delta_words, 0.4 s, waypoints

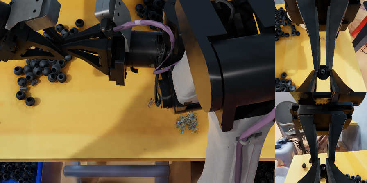R -104 587 423, -100 0 8, 8 2 100, 7. L -128 599 425, 78 62 -7, -8 -1 -100, 16. Camera 755, 0 87 50, 100 0 0

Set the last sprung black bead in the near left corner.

R right 33 up 14 near 3 ccw 1 open 1 L right 0 tipaway 0 close 16
